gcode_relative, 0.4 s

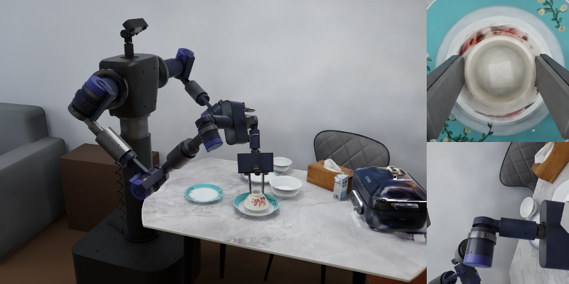R 613 -213 439, 31 92 -25, 28 -34 -90, 90. L 611 -102 91, 17 -36 -92, -91 -41 0, 47. Camera 983 -1675 907, -32 88 -34, 94 34 0

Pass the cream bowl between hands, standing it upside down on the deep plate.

T1 G91 G1 X0.0 Y0.0 Z0.0 A0.0 B0.0 C0.0 S89.7
T2 G91 G1 X3.3 Y1.2 Z-9.9 A0.0 B0.0 C0.0 S8.4
